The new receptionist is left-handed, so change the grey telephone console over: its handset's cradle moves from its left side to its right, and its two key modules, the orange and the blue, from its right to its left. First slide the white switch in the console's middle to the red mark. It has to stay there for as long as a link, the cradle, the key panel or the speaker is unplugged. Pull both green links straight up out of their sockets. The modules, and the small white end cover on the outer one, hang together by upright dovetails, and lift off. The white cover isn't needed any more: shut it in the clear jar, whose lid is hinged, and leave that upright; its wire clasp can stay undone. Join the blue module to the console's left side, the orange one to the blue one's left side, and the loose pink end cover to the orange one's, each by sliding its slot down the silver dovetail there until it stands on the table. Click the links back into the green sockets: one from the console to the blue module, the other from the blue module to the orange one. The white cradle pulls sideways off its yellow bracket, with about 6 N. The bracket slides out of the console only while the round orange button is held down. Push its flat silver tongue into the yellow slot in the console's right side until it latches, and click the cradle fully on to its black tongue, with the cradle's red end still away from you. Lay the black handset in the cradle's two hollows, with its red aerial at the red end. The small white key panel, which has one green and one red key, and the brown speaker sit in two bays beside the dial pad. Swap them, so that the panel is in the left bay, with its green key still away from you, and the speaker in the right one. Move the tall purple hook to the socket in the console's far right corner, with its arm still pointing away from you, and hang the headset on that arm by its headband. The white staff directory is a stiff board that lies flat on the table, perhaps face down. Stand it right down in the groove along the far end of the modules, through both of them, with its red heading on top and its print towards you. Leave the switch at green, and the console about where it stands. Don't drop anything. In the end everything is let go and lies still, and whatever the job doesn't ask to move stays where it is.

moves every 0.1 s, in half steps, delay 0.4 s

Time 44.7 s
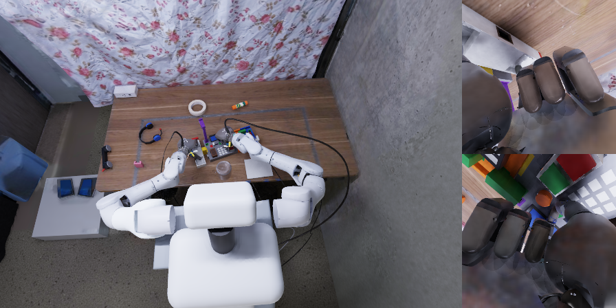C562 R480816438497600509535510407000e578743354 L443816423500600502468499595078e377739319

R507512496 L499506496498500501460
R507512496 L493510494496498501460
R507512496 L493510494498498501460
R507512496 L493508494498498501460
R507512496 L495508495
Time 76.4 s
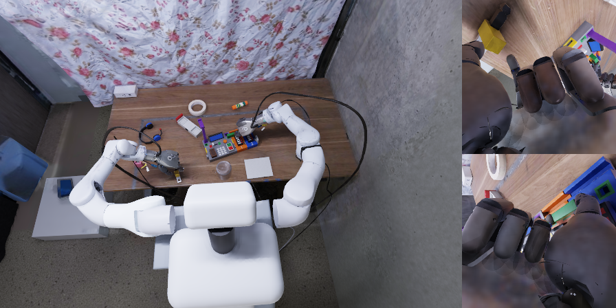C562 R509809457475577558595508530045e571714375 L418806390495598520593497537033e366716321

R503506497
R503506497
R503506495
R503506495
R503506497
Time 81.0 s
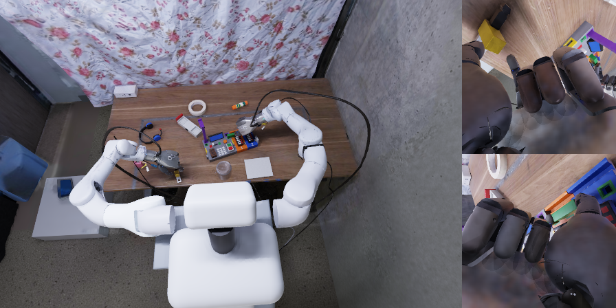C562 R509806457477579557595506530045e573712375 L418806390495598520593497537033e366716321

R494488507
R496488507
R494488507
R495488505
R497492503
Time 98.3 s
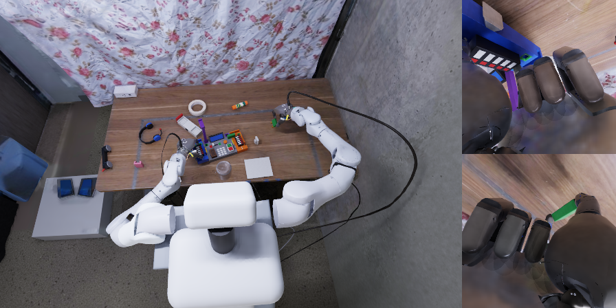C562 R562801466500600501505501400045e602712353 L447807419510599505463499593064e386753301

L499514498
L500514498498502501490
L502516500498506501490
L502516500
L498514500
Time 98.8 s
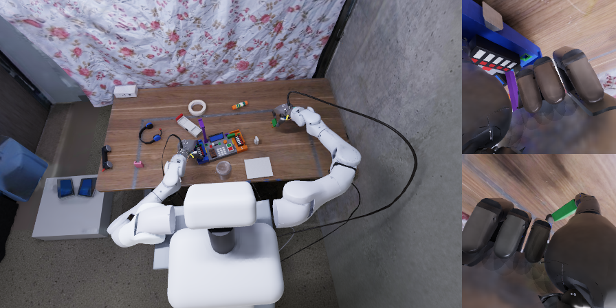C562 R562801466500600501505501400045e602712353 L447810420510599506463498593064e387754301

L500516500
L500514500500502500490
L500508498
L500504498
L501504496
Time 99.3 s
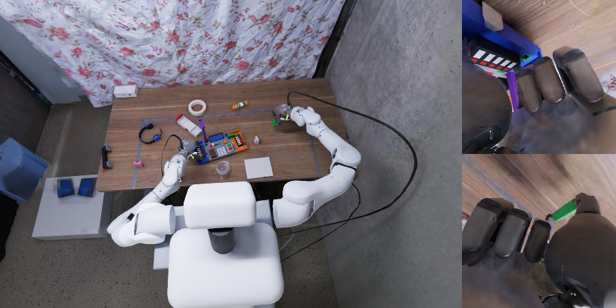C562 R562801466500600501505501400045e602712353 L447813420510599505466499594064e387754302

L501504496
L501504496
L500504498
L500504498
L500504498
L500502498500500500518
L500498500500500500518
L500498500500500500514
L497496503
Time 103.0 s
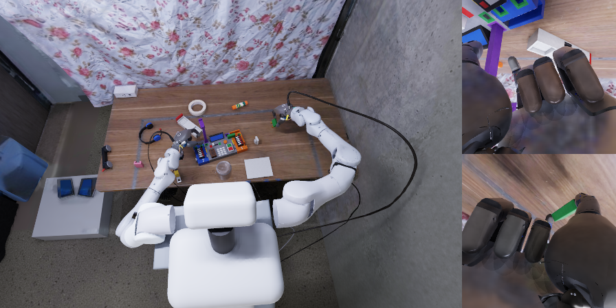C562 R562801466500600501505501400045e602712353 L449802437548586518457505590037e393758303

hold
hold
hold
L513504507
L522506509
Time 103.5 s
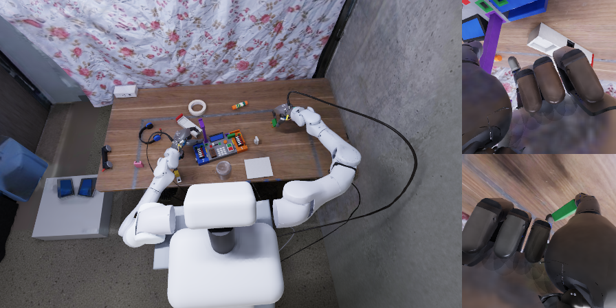C562 R562801466500600501505501400045e602712353 L449801440553582520455507589037e395759304

L527508508
L523508506
L519506505
L518506504
L516506504
L514506503
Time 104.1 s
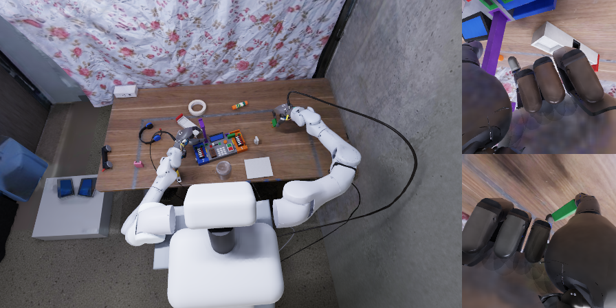C562 R562801466500600501505501400045e602712353 L453802442554582521455507589037e397760305

L512504503
L510504502
L508504500
L504504499
L502502499500500502463
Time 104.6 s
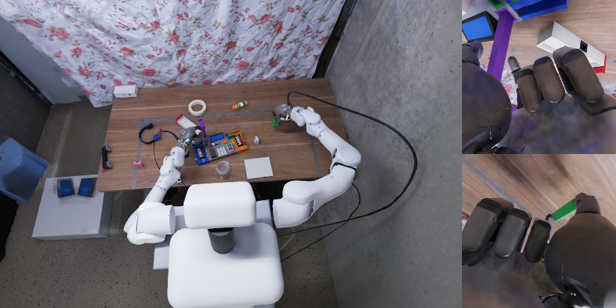C562 R562801466500600501505501400045e602712353 L456802443554582521455507589037e399761307

L502502499500500502463
L504502499500502500492
L502502499500502500492
L502502499500500500492
hold
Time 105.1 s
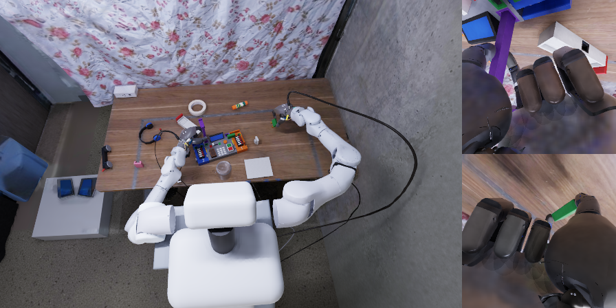C562 R562801466500600501505501400045e602712353 L457803443553582521455507589011e400761308

hold
hold
hold
L503500497505498503492
L503500495511498505492
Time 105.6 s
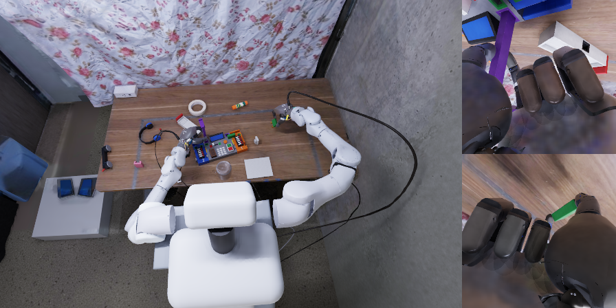C562 R562801466500600501505501400045e602712353 L457803443553582521455507589011e400761308

L503494495508498502492
L501488496504498501492
L500488500
L500486502
L499482504
L499482504
L499482504
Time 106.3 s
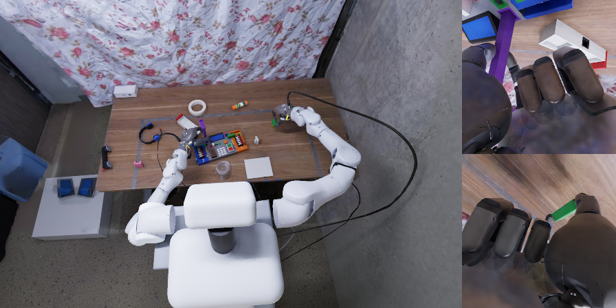C562 R562801466500600501505501400045e602712353 L458802442551582526454501589011e400762305

L497480503
L497480503
L497480503
L497480503
L495482503
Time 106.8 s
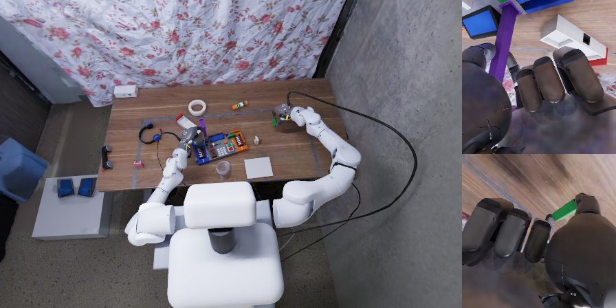C562 R562801466500600501505501400045e602712353 L458800442551582526454501589011e400762305

L493488504
L493494504
L493496504
L493496504
L493496504
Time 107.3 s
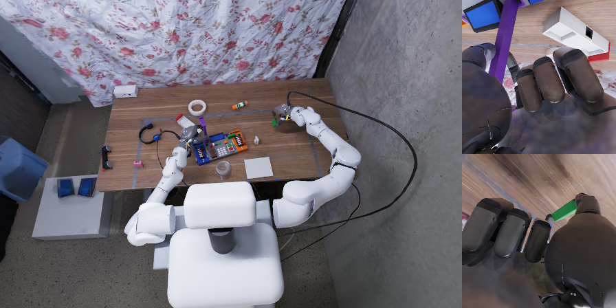C562 R562801466500600501505501400045e602712353 L458796442551582526454501589011e400762305

L495498503
hold
hold
hold
R479492493504490499490 L488480499
R456482486507478496490 L476460498498500500492
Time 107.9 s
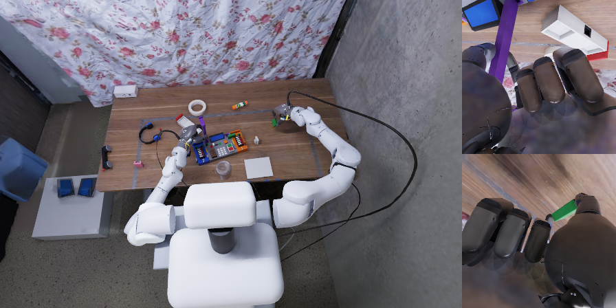C562 R562801466500600501505501400045e602712353 L458796442551582526454501589011e399761305

R445480481510474494490 L454460495
R444480485510474494490 L436472493
R450484484509476496490 L430484490
R448488486509478496490 L429492489
R446492483509478496490 L427498489
R441494482507478496490 L421506487
R458496488505486497490 L445506491
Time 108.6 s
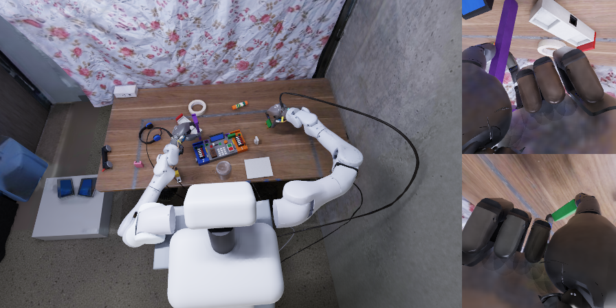C562 R552797462504600508524507403045e603711352 L448789442551582526454501589011e394758303

R455496489504484499490 L447508491
R449498488507480497490 L439510488
R438496483509478496490 L423516488
R456498487507484497490 L446512493
R450498486507482497490 L452526493
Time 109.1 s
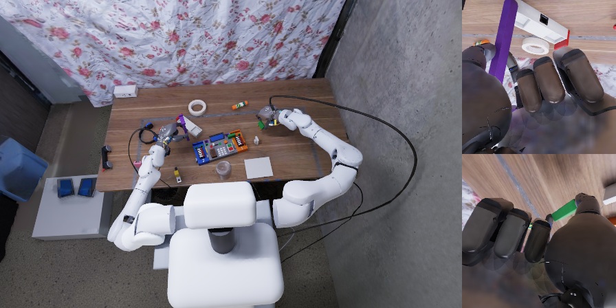C562 R540796459506599515540512409045e603710353 L432788440551582526454501589011e387754298

R442496484508478494490 L451538490
R434496482507476496490 L447544490
R432494482509476496490e485514511 L470526495
R430496482509474496490e483516512 L490510498e493492503
R435496480507478497490 Le493494503
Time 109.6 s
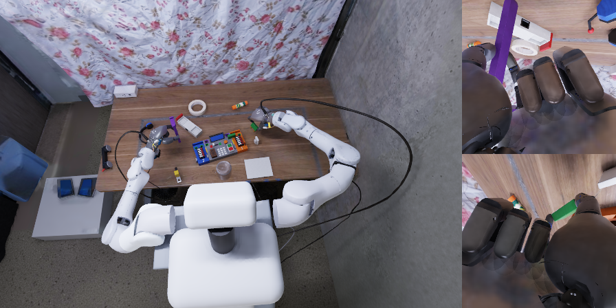C562 R529795456507597523554516418045e602711354 L418791438551582526454501589011e384751296

R436496483509478498490 L502502499
R432494484511474496490 L504502499
R436496483507476496490 L504502499
R436496483507478496490 L504502499
R434496484510476494490
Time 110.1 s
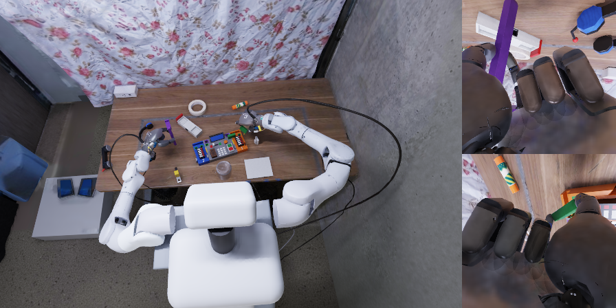C562 R514795452505595532571519432045e598714358 L413795437551582526453501588011e382750296

R438496483507478496490
R436494483509476496490
R434496484512474495490
R441496482507478496490
R440496484507478496490
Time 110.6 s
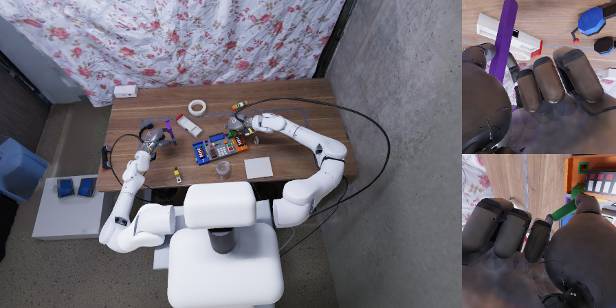C562 R498794448502592540584520450045e592715363 L413796437551582526454501589011e382750296

R436496485510474494490
R438496483507478496490
R438496483509478496490
R434500484512474495490
R443500482507478496490
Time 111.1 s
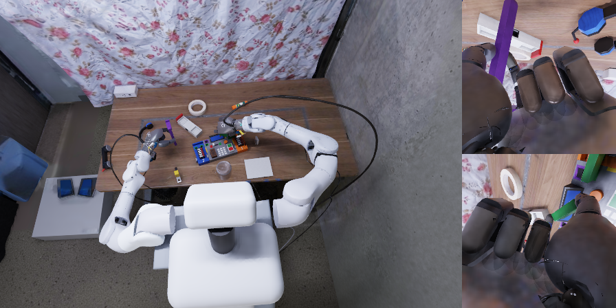C562 R483793444497588548594519470045e585715368 L413796437551582526454501589011e382750296

R446508485510474494490
R451518490512470493490
R463516489505480495490
R473518494505484495490
R476522496510482494490e470508507
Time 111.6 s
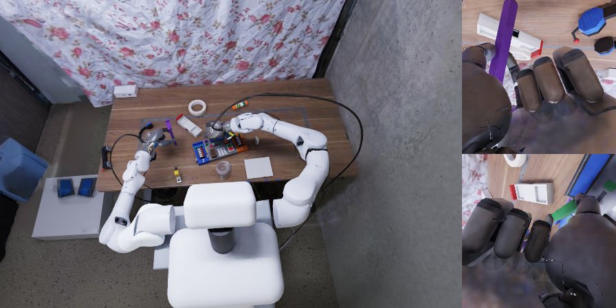C562 R468793440490584554598517492045e576714373 L413796437551582526454501589011e382750296

R475522492507480496490
R481516492503486497490
R486514497503490497490
R488512499505492497490
R488512497504492499490
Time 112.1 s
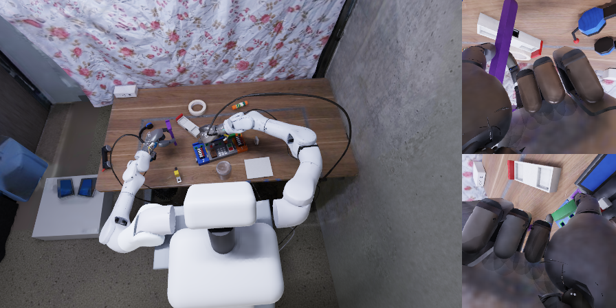C562 R460798438483580558598512513045e567714377 L413796437551582526454501589011e382750296

R488510497502490499490
R490510498503492497490
R490510500505492497490
R492508498502494499490
R496504501
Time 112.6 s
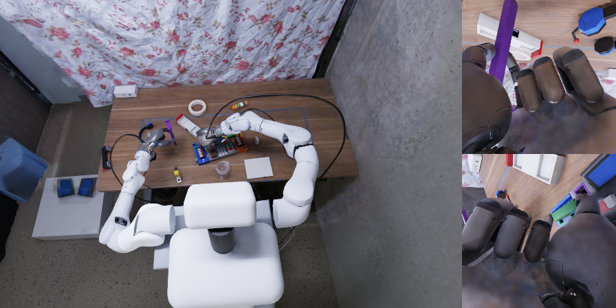C562 R456801437479578558597510522045e563715378 L413796437551582526454501589011e382750296

hold
hold
hold
hold
R500500500500498500490
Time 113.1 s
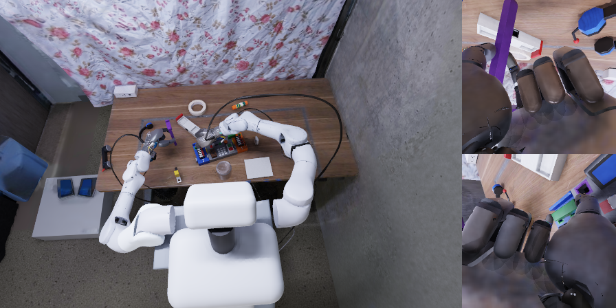C562 R455803436477578559596508527045e560715378 L413796437551582526454501589011e382750296

R500500498500496500490
R502502500500496500490
R502502500500496500490
R502502499502494500490
hold
R502502499500496500490
R502502499500494500490
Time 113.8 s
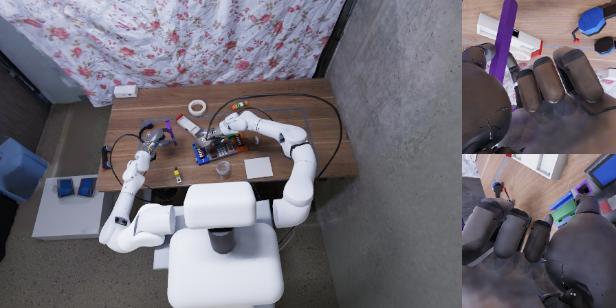C562 R455803436476578558595508529045e559715378 L413796437551582526454501589011e382750296

R502506500
R500508500
R498510500
R499512498
R501514496
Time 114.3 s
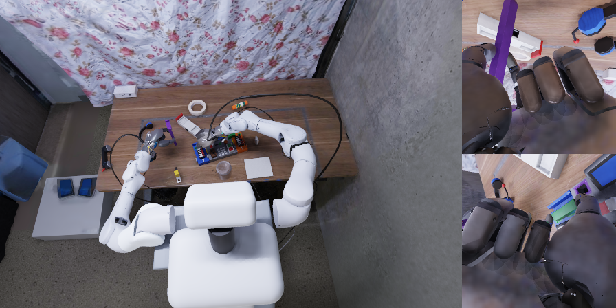C562 R455804436474577558594508533045e559715378 L413796437551582526454501589011e382750296

R501516496
R501518496
R501522496
R503524497
R503522497
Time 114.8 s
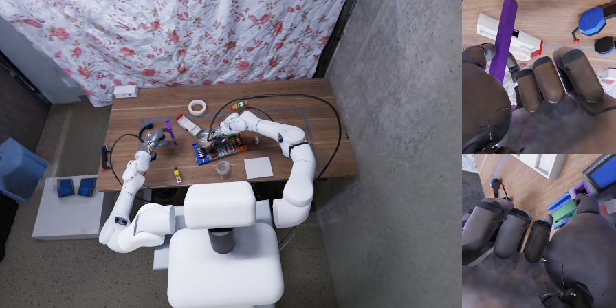C562 R455805437473577558594508533045e558715378 L413796437551582526454501589011e382750296

R503514497
R503508497
R503506497
R503506497
R503504497
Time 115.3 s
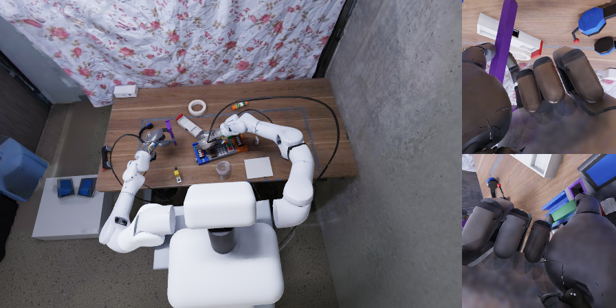C562 R455809437473577558594508533045e556717378 L413796437551582526454501589011e382750296

R503504497
R502504499
R502504499
R502504499
R500500500500500500514
R500498502500500500513
R500498502500500500510
hold
R500496502
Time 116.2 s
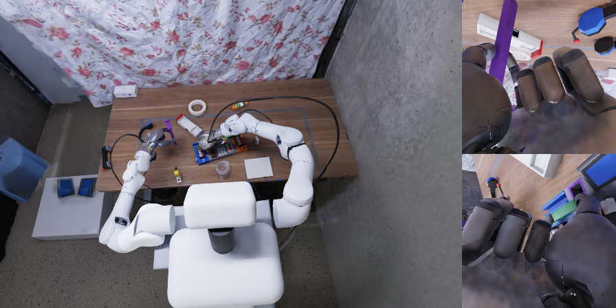C562 R455809437473577558594508533045e556717378 L413796437551582526454501589011e382750296

R500496502
R500496502
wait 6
R501470502
R505442503
R529438515
R552452523500502500500
R555474521
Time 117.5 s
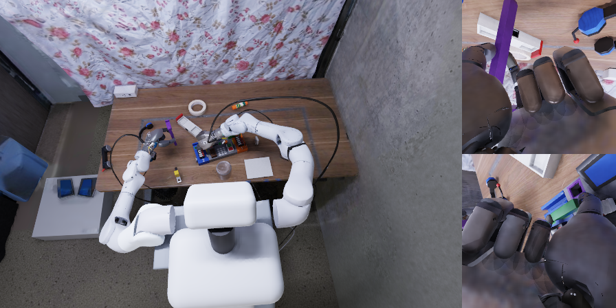C562 R455808436473577557594508533051e557717378 L413796437551582526454501589011e382750296

R555484521496502499505
R561492521496502499505
R573498530497504497500
R553502519
R551504518
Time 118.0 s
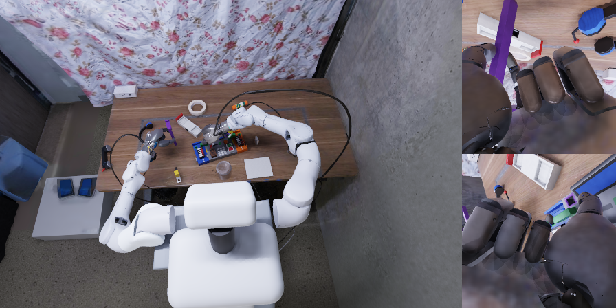C562 R464798439474578557594508532052e565710378 L413796437551582526454501589011e382750296

R559506518498502500500
R568506524497504497500
R553504521
R538508515
R532514512498502500500
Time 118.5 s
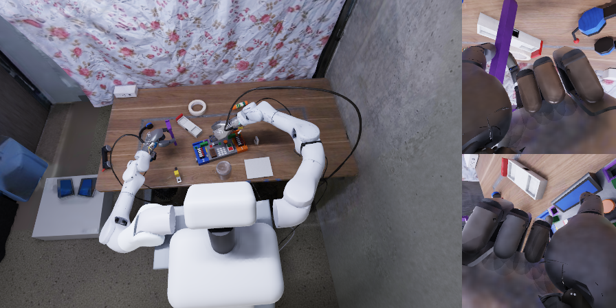C562 R478797444475580555595508531055e570708378 L413796437551582526454501589011e382750296

R529518509
R523516507
R518514504
R514512503
R514512501
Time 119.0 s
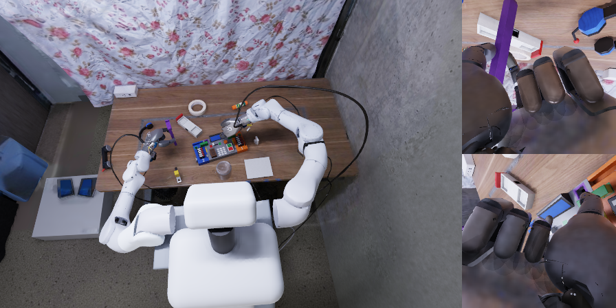C562 R490799448477581554595508529055e572707377 L413796437551582526454501589011e382750296

R514512501498502500500
R514512501
R510510500
R504508499
R502506499
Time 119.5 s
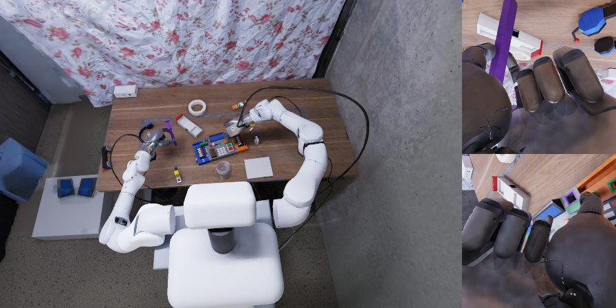C562 R493801450477581554596508529055e572708377 L413796437551582526454501589011e382750296

R499506498
R499506498
R499504498
hold
hold
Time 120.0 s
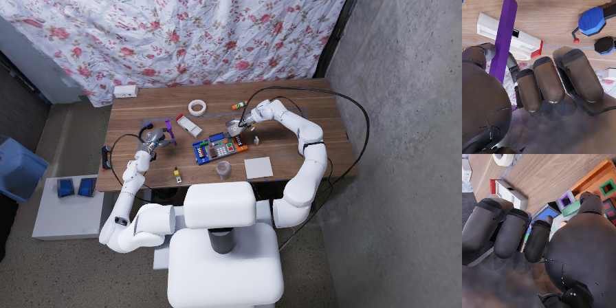C562 R495802450478581554596508528055e573708377 L413796437551582526454501589011e382750296

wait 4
R500512500
R500522500
R500526498
R500522498
R500516500
R500516500
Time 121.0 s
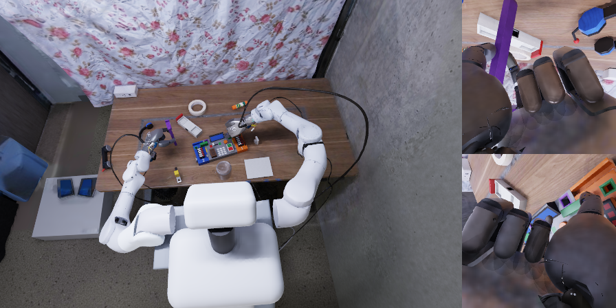C562 R495803450478581554596508528055e572709377 L413796437551582526454501589011e382750296

R500516500
R500512498
R500508500
R500506500
R500504500
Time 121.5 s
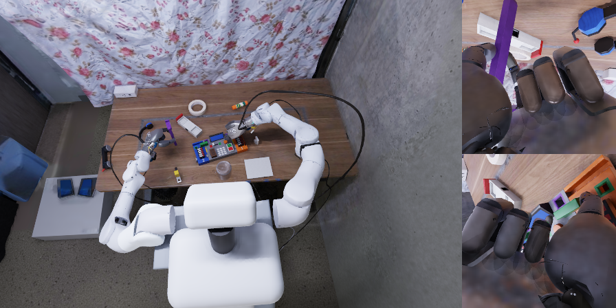C562 R495808450478581554596508528055e570712377 L413796437551582526454501589011e382750296

hold
R500500500500500498460
R500500500500500498460
R500500500500500500460
R500500500500500500460
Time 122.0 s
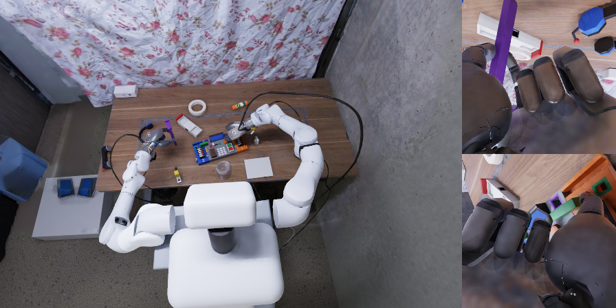C562 R495810450478582553596508528055e569713376 L413796437551582526454501589011e382750296

R500500500500500500460
hold
hold
hold
hold
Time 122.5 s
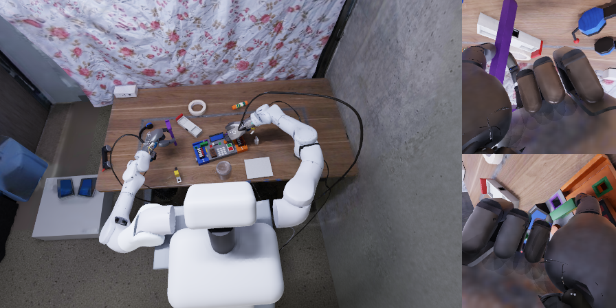C562 R495810450478582554596507528045e569713377 L413796437551582526454501589011e382750296

R500494502
R500488502
R498486501
R497482503
R497478503
R499480504
R499480504
R497478503
R497478503
R499484504
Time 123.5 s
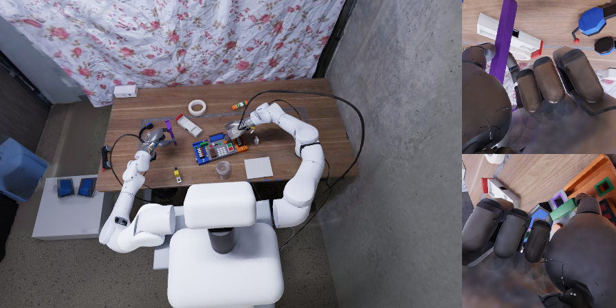C562 R495808450479582553596507528045e570711377 L413796437551582526454501589011e382750296

R499490504
R499494504
R499494504
R497494503
R497494503
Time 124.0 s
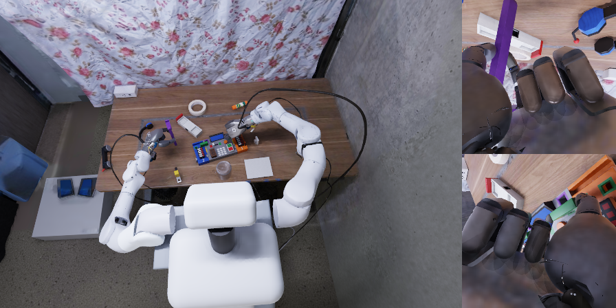C562 R495805450478582553596507528045e571710377 L413796437551582526454501589011e382750296

R500496502
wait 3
R504480499 L527490506
R507460497 L555480513
R506462501 L555480511
R518474494 L555480511
R533482481 L560480514
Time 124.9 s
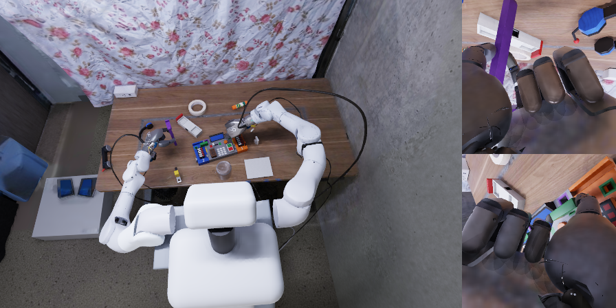C562 R495804450478582553596507528045e572709377 L414795437551582526453501588011e383750296

R542484479 L572476515
R551488475 L572476515
R561492469 L574478516
R563496468 L572480515
R562498465 L574484516
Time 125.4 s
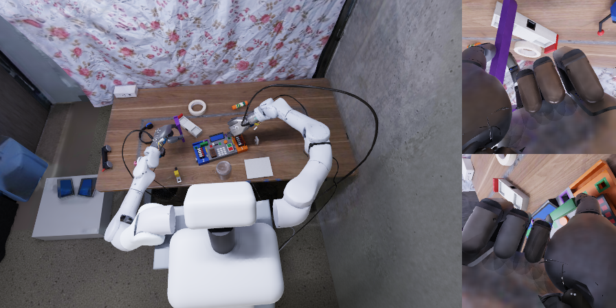C562 R499796448478581554596508528045e579705374 L427791440551582526453501588011e386753299

R562502463 L576486518
R562504465 L574488516
R562504465 L574488516
R564502466 L576488516
R561504467 L575488514
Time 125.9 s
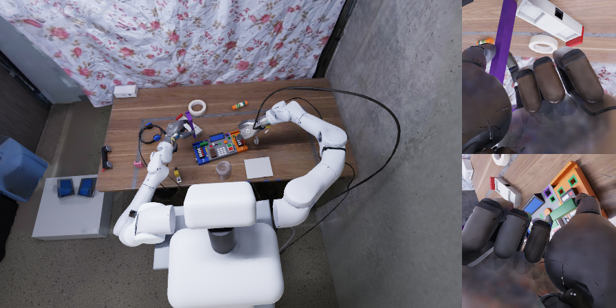C562 R514794441478581554596507528045e592702367 L444787445551582526453501588011e392757305

R561510467 L575488514
R562516465 L576490516e529504542
R560520465 L574492516e531502542
R553528465 L572492515
R549534468 L574492516
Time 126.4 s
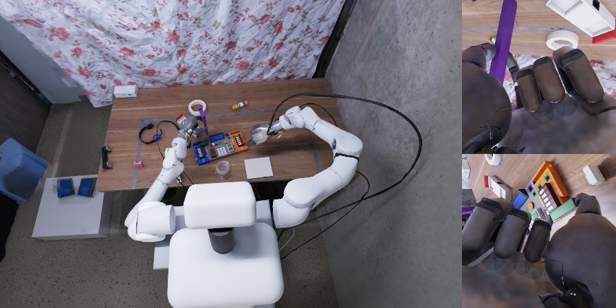C562 R529794433478581554596507528045e602700357 L461784449551582526453501588011e400760313

R542534471 L569494514
R525522481 L557514509
R508512492 L544530506500502500492
R501506496 L534534502
R501506496 L520532501
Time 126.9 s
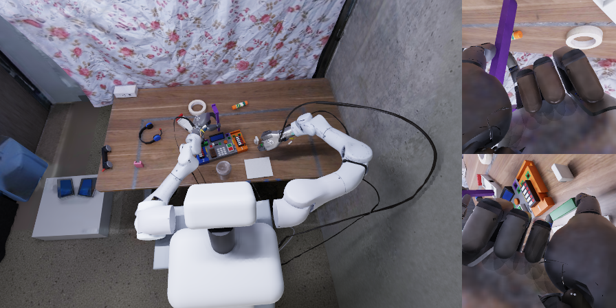C562 R542798426478581554596507528045e607700350 L478782453551582526453501588011e409762322

R501504496 L510528500
R501504496 L505528497
R501504496e499490506 L505526495
R500504498e496488507 L507524496
L505520497
